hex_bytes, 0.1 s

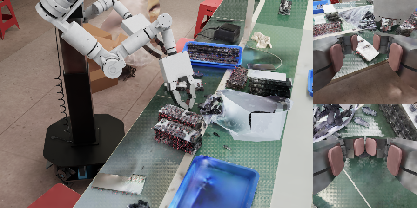R 157 1120 1605, 27 87 -41, -87 3 -50, 12. L 40 960 1899, 66 46 -59, -68 4 -74, 48. Base. Camera 1131, 0 56 83, 100 0 0

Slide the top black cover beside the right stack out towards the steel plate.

7BD7FF7D9800800800E298008008008008008008BE800800803
